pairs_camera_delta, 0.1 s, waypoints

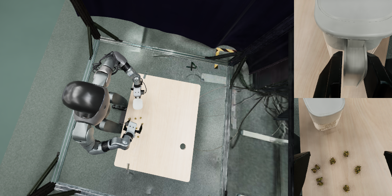R -80 175 849, 28 -54 79, 93 36 -8, 82. L -72 -2 953, 0 80 60, -100 2 -4, 20. Camera 1043, 0 -20 -98

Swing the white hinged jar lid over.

R: position x=-2 y=-35 z=+20 rotation rx=-1.0 ry=-2.8 rz=-9.2 | L: position x=-7 y=+14 z=+2 rotation rx=-10.0 ry=+1.9 rz=-1.0 grip=-20
